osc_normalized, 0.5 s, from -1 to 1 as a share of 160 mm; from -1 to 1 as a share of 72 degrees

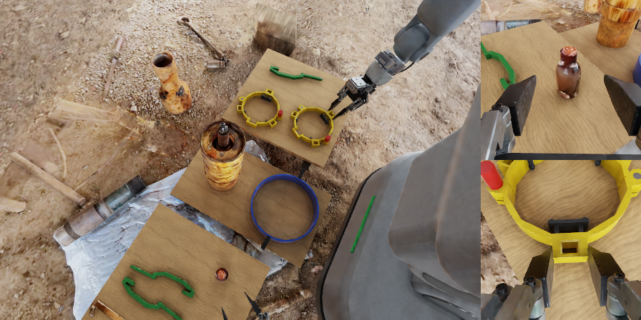R 218 -341 117, 35 56 -75, 85 -52 1, 30. L 227 313 196, 81 -46 -36, -49 -87 0, 62. Camera 255 238 917, 18 -32 -93, -87 -49 0

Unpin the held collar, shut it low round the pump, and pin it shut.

[0.015, 0.027, 0.302, 0.002, -0.001, 0.012, 1.00, 0.084, -0.219, 0.234, 0.017, 0.005, -0.088, -0.12]
